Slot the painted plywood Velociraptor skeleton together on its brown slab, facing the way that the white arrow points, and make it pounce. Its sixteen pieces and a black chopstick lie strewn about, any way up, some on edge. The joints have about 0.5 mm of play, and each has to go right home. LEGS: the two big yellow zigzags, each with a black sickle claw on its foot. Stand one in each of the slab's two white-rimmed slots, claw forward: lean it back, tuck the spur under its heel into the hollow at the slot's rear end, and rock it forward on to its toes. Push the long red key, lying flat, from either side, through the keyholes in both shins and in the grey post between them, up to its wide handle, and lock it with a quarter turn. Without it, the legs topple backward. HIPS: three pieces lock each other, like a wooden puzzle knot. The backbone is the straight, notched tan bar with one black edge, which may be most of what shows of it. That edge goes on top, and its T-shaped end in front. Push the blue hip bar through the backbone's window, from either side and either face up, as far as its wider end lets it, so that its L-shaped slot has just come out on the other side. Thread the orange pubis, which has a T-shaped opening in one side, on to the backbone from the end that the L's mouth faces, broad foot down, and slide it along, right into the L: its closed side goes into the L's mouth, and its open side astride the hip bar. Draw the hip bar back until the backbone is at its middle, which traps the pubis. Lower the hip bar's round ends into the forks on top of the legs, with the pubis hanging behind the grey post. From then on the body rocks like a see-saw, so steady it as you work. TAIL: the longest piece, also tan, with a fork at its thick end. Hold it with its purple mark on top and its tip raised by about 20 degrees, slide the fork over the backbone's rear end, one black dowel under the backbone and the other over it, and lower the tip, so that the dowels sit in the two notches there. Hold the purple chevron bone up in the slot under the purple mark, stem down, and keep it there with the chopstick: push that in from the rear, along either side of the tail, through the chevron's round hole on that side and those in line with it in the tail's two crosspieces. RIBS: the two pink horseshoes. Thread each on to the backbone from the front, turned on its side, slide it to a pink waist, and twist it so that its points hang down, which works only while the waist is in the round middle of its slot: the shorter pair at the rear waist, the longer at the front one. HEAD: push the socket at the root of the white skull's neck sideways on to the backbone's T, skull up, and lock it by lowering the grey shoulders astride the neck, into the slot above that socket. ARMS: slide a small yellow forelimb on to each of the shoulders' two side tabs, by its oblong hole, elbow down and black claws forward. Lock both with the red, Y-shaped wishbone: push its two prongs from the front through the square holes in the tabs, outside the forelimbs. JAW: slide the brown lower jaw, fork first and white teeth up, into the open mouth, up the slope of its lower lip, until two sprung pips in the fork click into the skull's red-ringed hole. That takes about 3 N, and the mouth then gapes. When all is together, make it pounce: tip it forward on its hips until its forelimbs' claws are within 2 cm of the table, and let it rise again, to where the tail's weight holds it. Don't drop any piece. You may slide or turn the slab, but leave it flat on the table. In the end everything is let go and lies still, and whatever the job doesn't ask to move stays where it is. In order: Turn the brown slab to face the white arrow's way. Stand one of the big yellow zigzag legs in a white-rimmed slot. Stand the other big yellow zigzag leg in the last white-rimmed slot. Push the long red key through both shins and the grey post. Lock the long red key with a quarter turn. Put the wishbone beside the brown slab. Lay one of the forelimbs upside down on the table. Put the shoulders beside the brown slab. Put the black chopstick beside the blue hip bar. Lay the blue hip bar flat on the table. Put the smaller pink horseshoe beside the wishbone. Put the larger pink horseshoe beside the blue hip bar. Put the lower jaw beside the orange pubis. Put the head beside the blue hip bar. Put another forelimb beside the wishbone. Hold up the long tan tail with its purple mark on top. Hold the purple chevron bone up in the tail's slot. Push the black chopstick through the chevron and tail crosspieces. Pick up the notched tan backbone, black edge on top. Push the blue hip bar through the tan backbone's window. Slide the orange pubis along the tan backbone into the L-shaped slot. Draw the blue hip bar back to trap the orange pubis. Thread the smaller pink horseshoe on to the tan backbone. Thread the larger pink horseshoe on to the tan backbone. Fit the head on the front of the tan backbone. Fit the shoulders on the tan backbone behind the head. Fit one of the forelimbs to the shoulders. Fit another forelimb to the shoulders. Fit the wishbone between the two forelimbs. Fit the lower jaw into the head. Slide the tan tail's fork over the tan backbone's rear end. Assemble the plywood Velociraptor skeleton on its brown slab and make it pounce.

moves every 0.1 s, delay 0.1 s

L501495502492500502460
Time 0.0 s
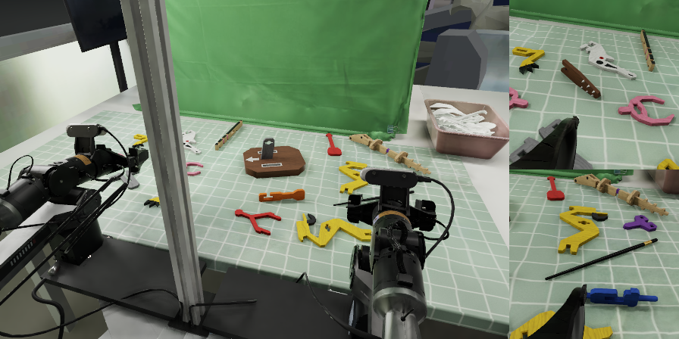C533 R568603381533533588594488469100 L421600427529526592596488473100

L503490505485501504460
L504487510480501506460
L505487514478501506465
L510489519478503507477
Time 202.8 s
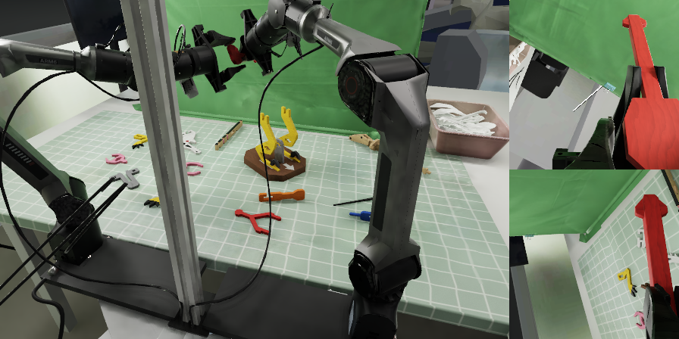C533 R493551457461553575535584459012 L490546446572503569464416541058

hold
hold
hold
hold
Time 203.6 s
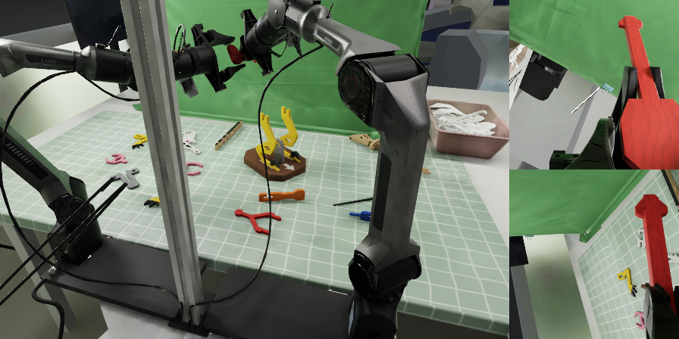C533 R493551457461553575535584459012 L489546446572502570464416540051

L501500499500501500460
L500500500500500500460
L500500500500500500460
L500500500500500500460
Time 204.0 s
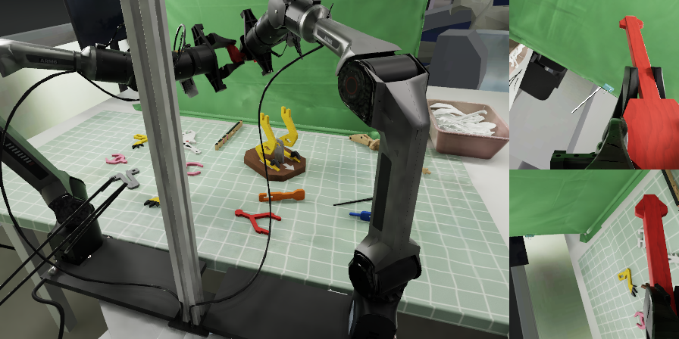C533 R493551457462553576535584459012 L489546446572502570464416540043

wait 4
R500501500500500500514
R500501500500500500513
R500500500500500500510
hold
hold
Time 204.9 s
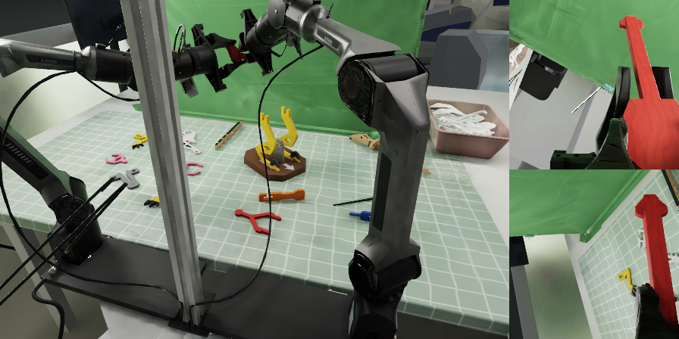C533 R493551457462553576535584459023 L489546446572502570464416540043

hold
R505495493
R509490485
R511486478
R512486476
R509492483
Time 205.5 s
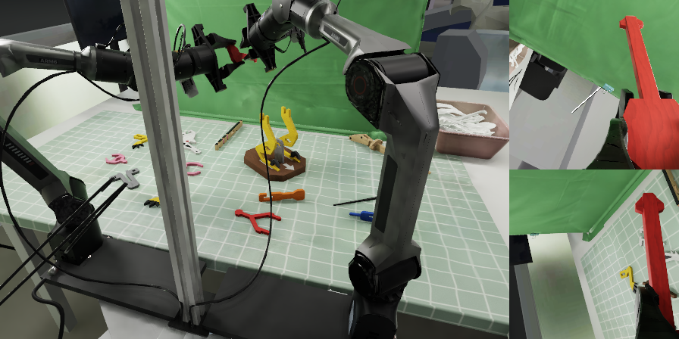C533 R495547453461552576535585460023 L489546446572502570464416540043

R505499491
R503504496
R502505498
R502504498
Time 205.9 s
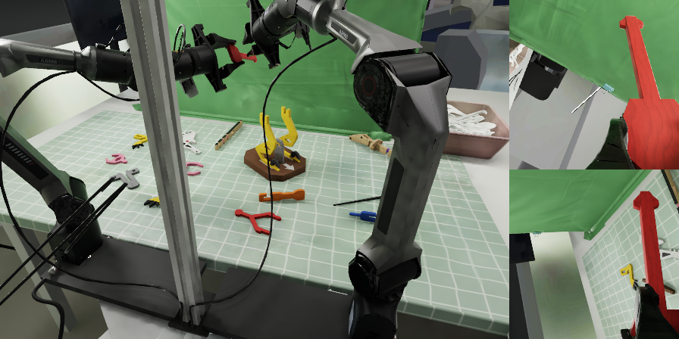C533 R496545450461552576535585460023 L489546446572502570464416540043

R502503498
R501503499
R501502499
hold
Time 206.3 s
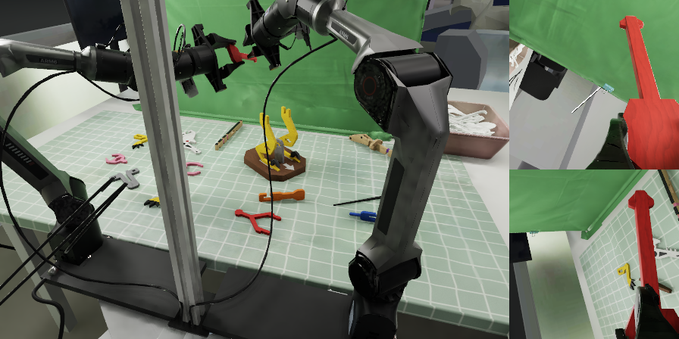C533 R496546450461553576535584459023 L489546446572502570464416540043

hold
hold
hold
L501511503504500507490
L502523507508499514490
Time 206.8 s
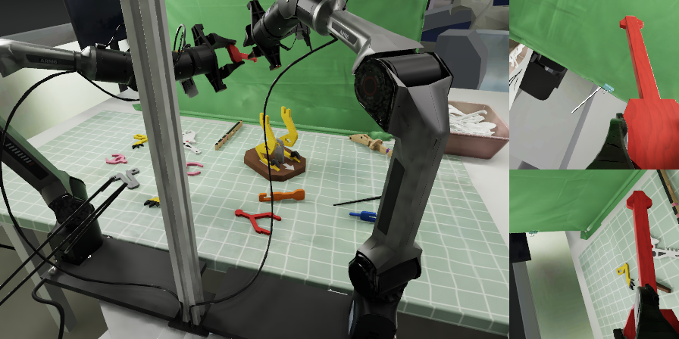C533 R496546450461553576535584459023 L489546446572502570464416540043

L502533509511499519490
L501539510513499522490
L499539510513499523490
L498538509514500523490
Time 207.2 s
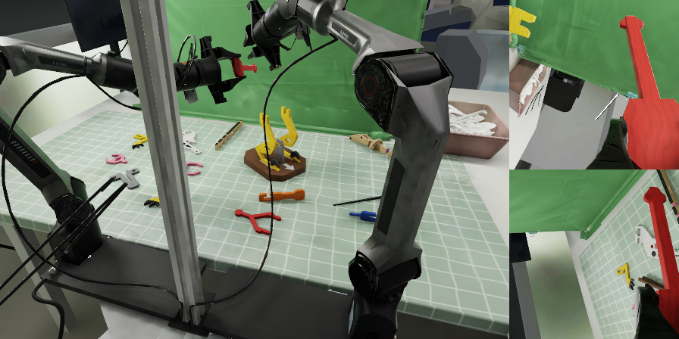C533 R496546450461553576535584459023 L491555448571508570480407532043

L497537509514500523490
L497537508514501523490
L497537507513502523490
L496537506513502523490
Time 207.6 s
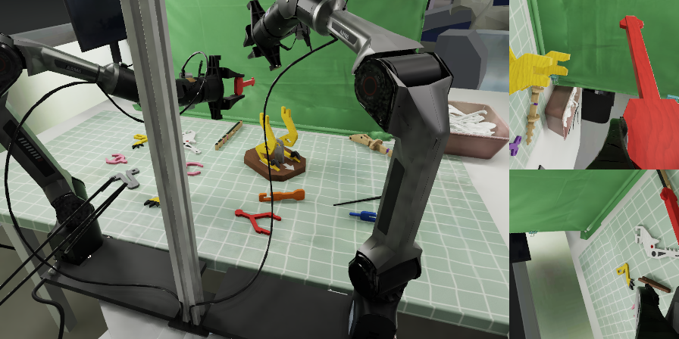C533 R496546450461553576535584459023 L491567450569515571503402519043

L495537505513503523490
L494537504513504523490
L493537502513505522490
L493537501512505522490
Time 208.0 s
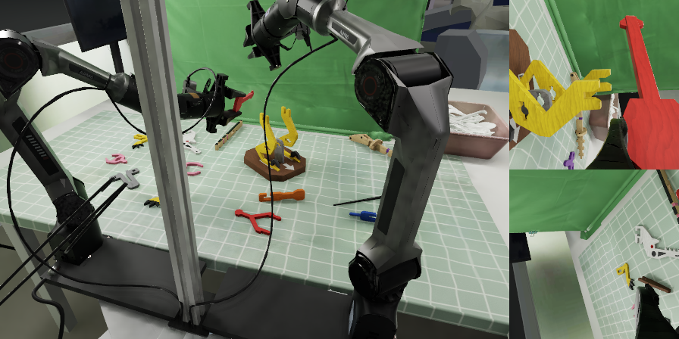C533 R496546450461553576535584459023 L490579452567523570527404505043

L492538499512506522490
L491538497512506522490
L490538495511507522490
L489538493511508522490
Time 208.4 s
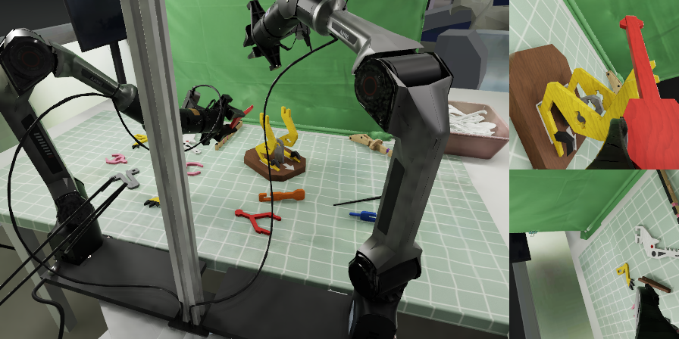C533 R496546450461553576535584459023 L488591451566530569548413492043

L488538490510509522490
L487538488510510522490
L485538486509511522490
L484539484509511522490
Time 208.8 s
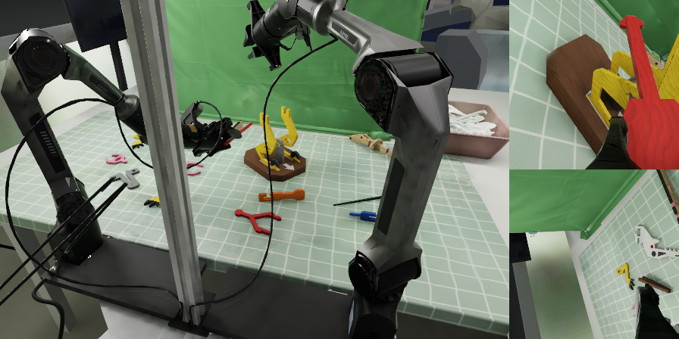C533 R496546450461553576535584459023 L485603447565538566565427478043

L483537482509512521490
L482535481509512520490
L484529482510513519490
L486524483511514518490
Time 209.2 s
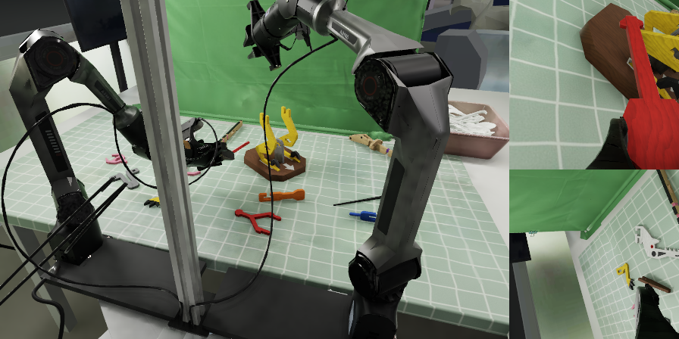C533 R496546450461553576535584459023 L480614442563547561576446463043

L491516486513515516490
L494510488514516515490
L497503491515516513490
L499499494516516511490
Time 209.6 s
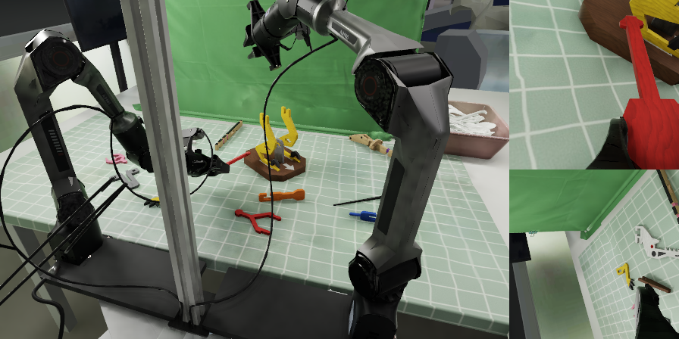C533 R496546450461553576535584459023 L478619438565550557576465445043

L500496496517515510490
L501494496518515509490
L501494495518515509490
L501493495518515509490
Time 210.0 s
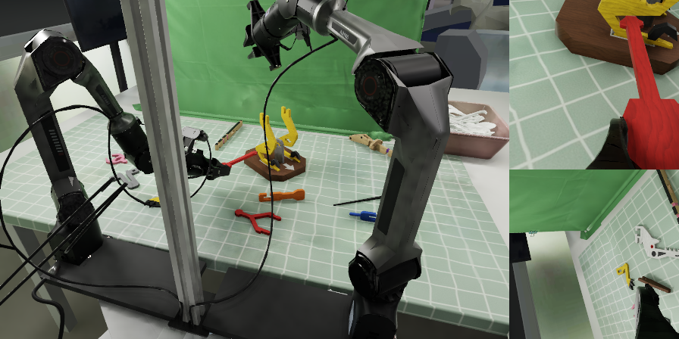C533 R496546450461553576535584459023 L479617437570547555567484428043

L502496498512510507490
L502498501507505504490
L503498504503502501490
L505498506
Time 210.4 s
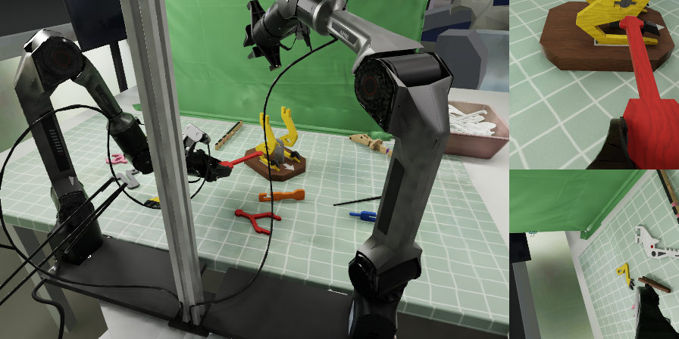C533 R496546450461553576535584459023 L480616436573545552559499419043

L506499507
L504500505
L500501503
L498502501
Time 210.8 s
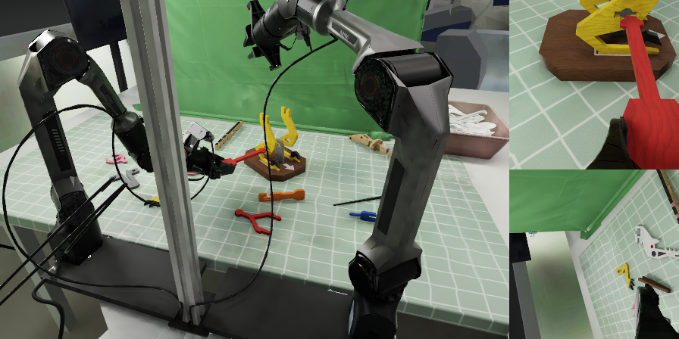C533 R496546450461553576535584459023 L482616438573544553559499419043

L498502500
L498502500
L498502500
L498502500
L498502500
L499502500
hold
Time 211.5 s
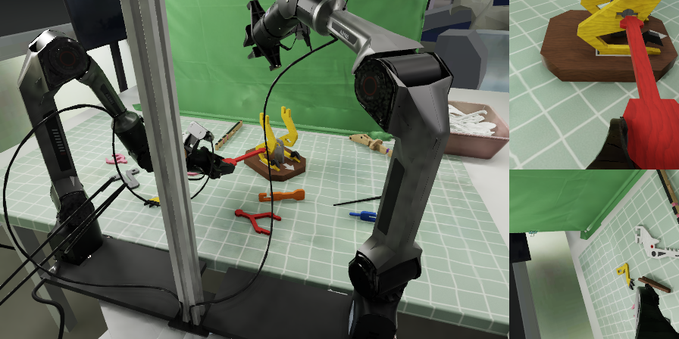C533 R496546450461553576535584459023 L482616438573544553559499419043

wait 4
L501500500
L502499501
L505499503
L507498504
L508497505
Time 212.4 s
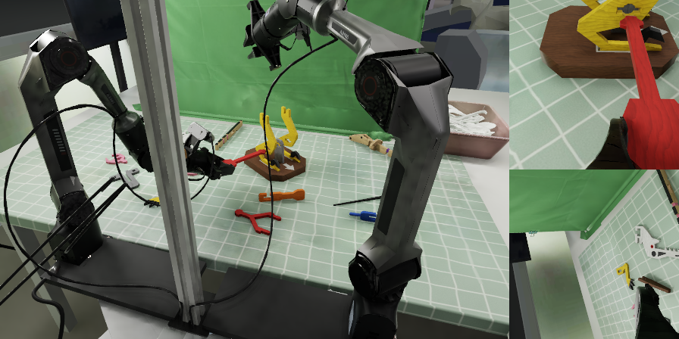C533 R496546450461553576535584459023 L482617438573545552559499419043

L508497506
L509497506
L509497506
L509498506
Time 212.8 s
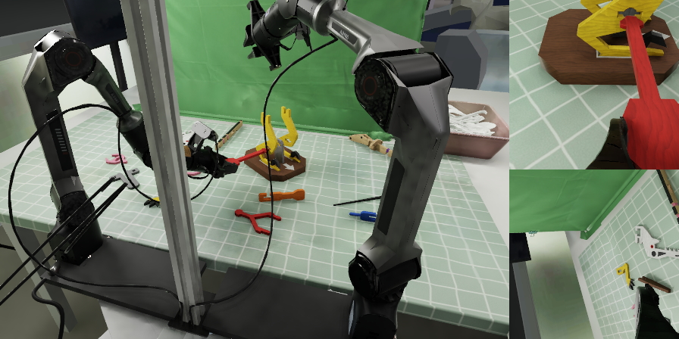C533 R496546450461553576535584459023 L484616440573545552559499419043

L509499506
L500500500
L500500500
hold
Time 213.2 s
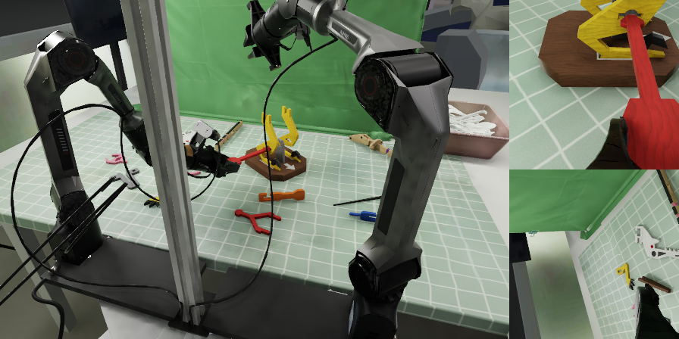C533 R496546450461553576535584459023 L485616440573545552559499419043

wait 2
L503499501
L506499502
L506499503
L509499505
L511498506
L500500500
L500500500
